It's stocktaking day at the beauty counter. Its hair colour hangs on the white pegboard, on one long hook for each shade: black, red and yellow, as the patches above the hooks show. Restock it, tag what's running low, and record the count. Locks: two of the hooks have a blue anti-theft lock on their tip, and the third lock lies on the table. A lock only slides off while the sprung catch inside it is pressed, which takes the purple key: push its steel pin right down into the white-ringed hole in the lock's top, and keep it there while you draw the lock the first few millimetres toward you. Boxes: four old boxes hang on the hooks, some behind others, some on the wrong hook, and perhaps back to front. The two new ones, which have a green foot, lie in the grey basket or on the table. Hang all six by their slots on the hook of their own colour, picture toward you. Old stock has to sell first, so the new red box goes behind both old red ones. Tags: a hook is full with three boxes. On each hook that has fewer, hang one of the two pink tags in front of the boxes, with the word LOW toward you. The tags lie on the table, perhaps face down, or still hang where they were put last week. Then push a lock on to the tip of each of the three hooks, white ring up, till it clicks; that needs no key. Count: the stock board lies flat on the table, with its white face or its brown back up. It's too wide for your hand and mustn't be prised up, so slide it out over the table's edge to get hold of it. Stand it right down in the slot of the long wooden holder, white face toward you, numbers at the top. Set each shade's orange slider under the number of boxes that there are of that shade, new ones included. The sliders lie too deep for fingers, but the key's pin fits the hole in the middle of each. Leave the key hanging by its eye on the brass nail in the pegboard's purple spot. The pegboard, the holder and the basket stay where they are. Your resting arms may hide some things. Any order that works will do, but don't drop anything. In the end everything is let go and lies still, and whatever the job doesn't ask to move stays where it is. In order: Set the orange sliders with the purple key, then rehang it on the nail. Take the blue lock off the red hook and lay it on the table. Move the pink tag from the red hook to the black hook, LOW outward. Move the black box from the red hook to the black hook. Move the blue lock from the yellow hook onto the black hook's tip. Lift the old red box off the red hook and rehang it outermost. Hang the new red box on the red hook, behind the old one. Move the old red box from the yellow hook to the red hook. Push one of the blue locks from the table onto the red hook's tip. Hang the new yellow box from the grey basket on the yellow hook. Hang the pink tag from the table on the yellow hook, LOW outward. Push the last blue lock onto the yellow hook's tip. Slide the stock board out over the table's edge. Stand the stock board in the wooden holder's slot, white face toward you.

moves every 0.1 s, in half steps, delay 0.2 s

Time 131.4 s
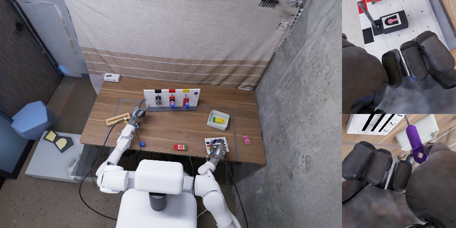C557 R582818394490547588401502487023e573777255 L455803465591483538473545585094e404783328

R510514495
R508514497
R506510500502504498490e474510498
R506508500e468512498
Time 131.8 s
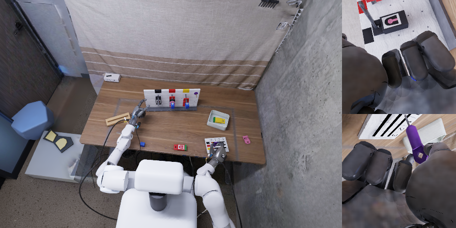C557 R583823391492549587401502489023e566778253 L455803465591483538473545585094e404783328

R506508502
R508506501
R508504501
R506498504e482506501
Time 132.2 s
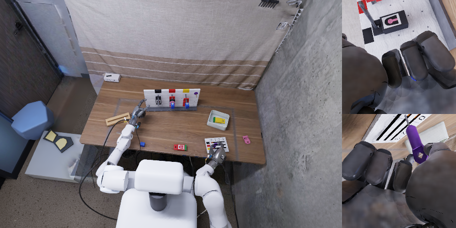C557 R583826391493549587401503490023e563779252 L455803465591483538473545585094e404783328

R506494506e482506501
R506492504
R506492504
R504492504
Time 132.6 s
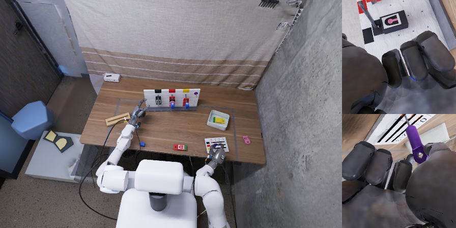C557 R583827390493549587400502490023e562780252 L455803465591483538473545585094e404783328

R504492504
R504492504
R502494504
R500496502
hold
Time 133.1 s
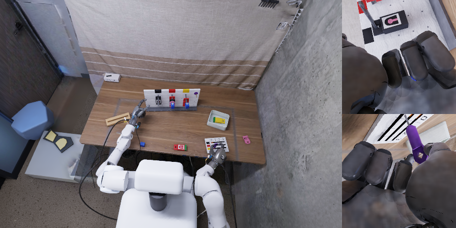C557 R584826391493549587400503491023e562780252 L455803465591483538473545585094e404783328

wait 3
R500504502
R498508502
R498512502
R496512502
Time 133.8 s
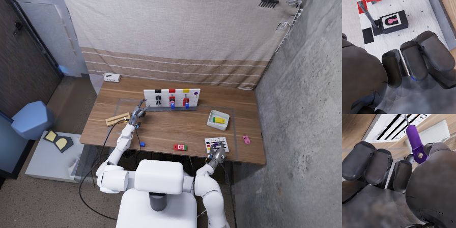C557 R584826391494548587400503491023e561780253 L455803465591483538473545585094e404783328

R498510502e482506503
R498510502e480506501
R502510500
R502508500
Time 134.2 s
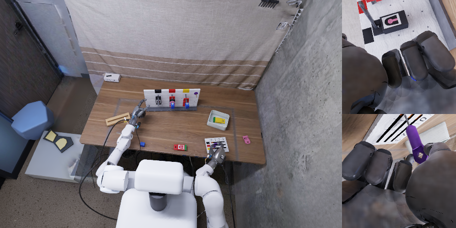C557 R583828392493548587400503491023e560781253 L455803465591483538473545585094e404783328

R502508500
R502510500
R500510496
R497510492
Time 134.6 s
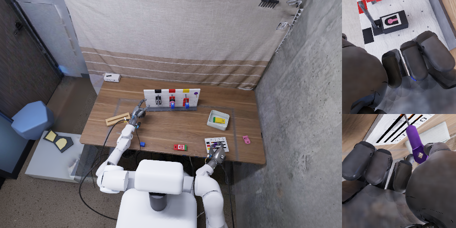C557 R583828392494548588400503491023e559781253 L455803465591483538473545585094e404783328

R500512494e486502497
R500512496e486502499
R504512496
R506512496
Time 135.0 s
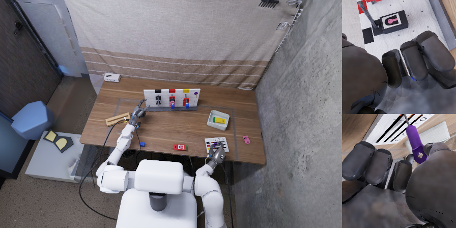C557 R583828392494547588400503491023e558781253 L455803465591483538473545585094e404783328

R508512495
R510512495
R512512495
R512512495
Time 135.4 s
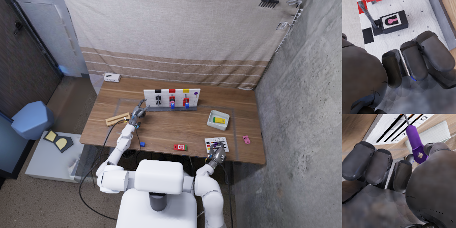C557 R585828392493547588400503491023e557781253 L455803465591483538473545585094e404783328

R508512495
R504512496
R502512496
R502512496
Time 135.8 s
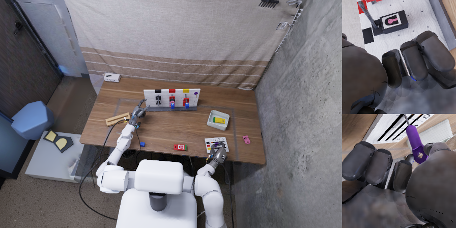C557 R586828393494547588400503491023e558781253 L455803465591483538473545585094e404783328

R500512496
R500512496
R500512496
R500512496
R500512494
R500512494
R500512494
R500512494
R500512494
R500508494
R500502496
R500498496
R500496496
R494496494
R487496493
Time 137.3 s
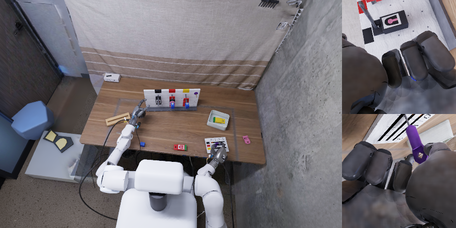C557 R586828392494548587400503491023e558781253 L455803465591483538473545585094e404783328

R484492495
R484492497
R490492501
R494492502
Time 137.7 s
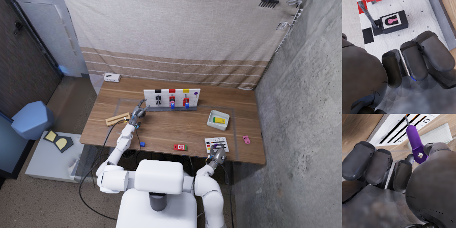C557 R583829391493549587400502491023e557781252 L455803465591483538473545585094e404783328

R498490502
R498490502
R498490502
R498492502
R498494502
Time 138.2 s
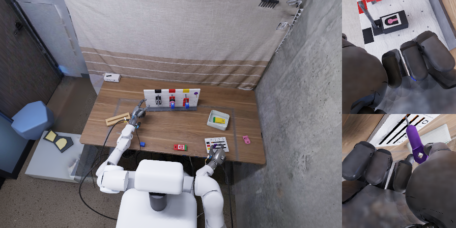C557 R583828391493549587400502491023e557781252 L455803465591483538473545585094e404783328

R500496500
R500496500
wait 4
R500502500
R498504498
R498508498
R498508500
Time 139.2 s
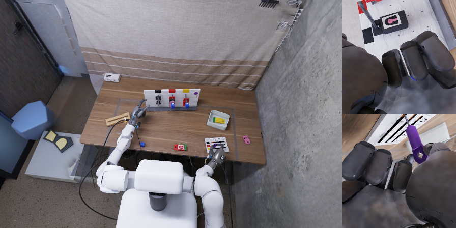C557 R583828391494548587400503491023e557781252 L455803465591483538473545585094e404783328

R500508500
hold
R506502502
R510502501
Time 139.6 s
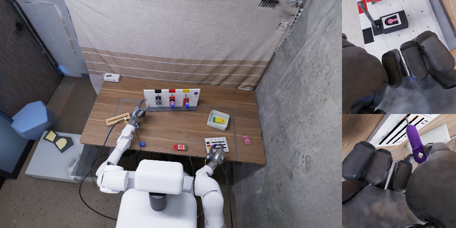C557 R583829390493548587400503491023e557781252 L455803465591483538473545585094e404783328

R512502503
R512502503
R508502501
R504502502
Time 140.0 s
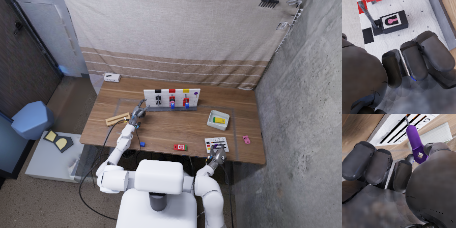C557 R585828391494548587400503491023e557781252 L455803465591483538473545585094e404783328

hold
hold
R500496502
R500490502
R494492500
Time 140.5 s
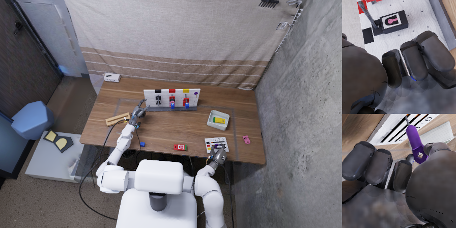C557 R585828391493548587400503491023e558781252 L455803465591483538473545585094e404783328

R490498499
R486502497
R486502497
R490504499
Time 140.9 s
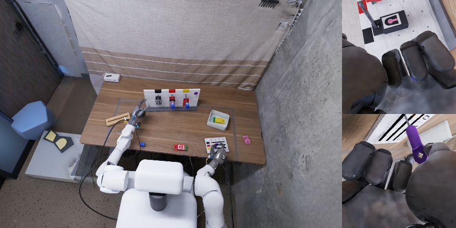C557 R584827391493548587400503491023e558781252 L455803465591483538473545585094e404783328

R496508498
R498508498
R498508500
R498506502
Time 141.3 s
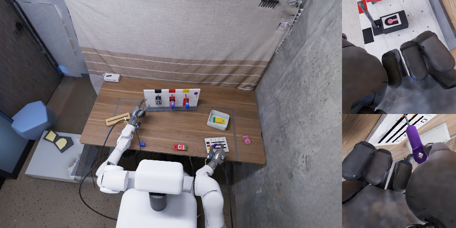C557 R583828391493548587400503491023e557781252 L455803465591483538473545585094e404783328

R498506502
R498504500
hold
hold
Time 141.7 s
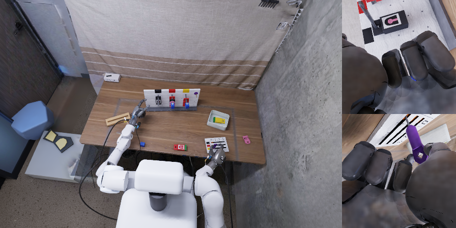C557 R583829391493548587400503491023e557781252 L455803465591483538473545585094e404783328

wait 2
R504502502
R508502501
R516500503
R522498502
R524498502
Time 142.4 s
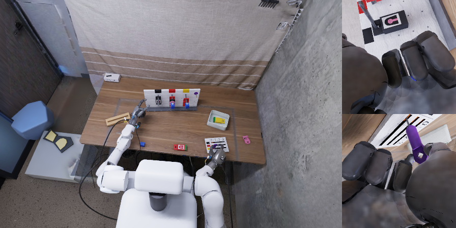C557 R584829391493548587400502491023e558781252 L455803465591483538473545585094e404783328

R522498502
R520498502
R518498503
R518498503
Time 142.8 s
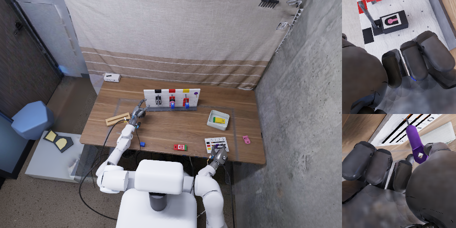C557 R588829391493548587400502491023e559781253 L455803465591483538473545585094e404783328

R518498503
R516498503
R510498501
R504498502
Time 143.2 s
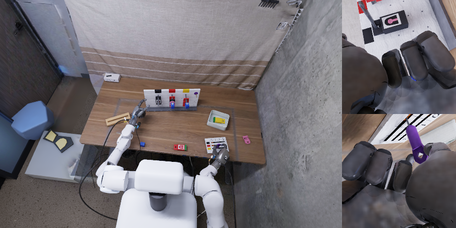C557 R590829391493548587400502491023e560780253 L455803465591483538473545585094e404783328

hold
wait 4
R506498502
R510498501
R508500499
